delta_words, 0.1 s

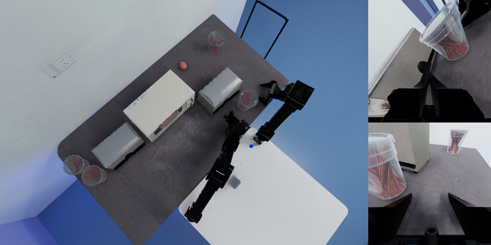R 482 1287 563, -79 46 41, 45 -2 89, 87. L 287 1243 404, 4 31 95, 65 72 -26, 0. Camera 1314, 0 96 26, 100 0 0

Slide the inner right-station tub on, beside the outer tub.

R right 1 up 4 near 37 tipaway 1 ccw 1 tipleft 3 open 1 L left 9 up 8 away 2 ccw 1 tipleft 5
